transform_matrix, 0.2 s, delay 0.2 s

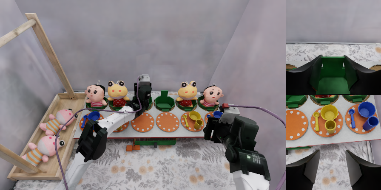R 264 -354 256, 86 -7 -51, -8 -100 0, 54. L 596 -43 193, 99 3 -13, 3 -100 0, 46. Camera -68 -24 810, 70 -3 -71, -1 -100 3
right matrix: 0.505 -0.084 0.859 0.264 -0.042 -0.996 -0.073 -0.354 0.862 0.001 -0.507 0.256; gripper: 0.054
left matrix: 0.130 0.027 0.991 0.596 0.005 -1.000 0.026 -0.043 0.991 0.001 -0.130 0.193; gripper: 0.046

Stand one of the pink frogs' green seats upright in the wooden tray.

right matrix: 0.505 -0.085 0.859 0.264 -0.042 -0.996 -0.074 -0.354 0.862 0.002 -0.507 0.256
left matrix: 0.007 0.021 1.000 0.593 0.016 -1.000 0.021 -0.042 1.000 0.015 -0.007 0.303; gripper: 0.000
